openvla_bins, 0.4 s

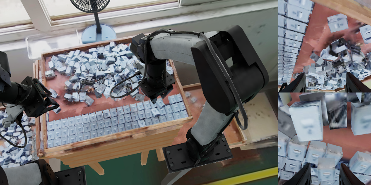R 62 19 774, 8 60 80, 85 -45 25, 36. L -274 25 698, 36 17 92, -59 -71 37, 48. Camera 737, 1 -47 -88

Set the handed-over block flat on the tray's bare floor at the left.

128 128 128 128 128 128 94 128 128 128 128 128 128 125
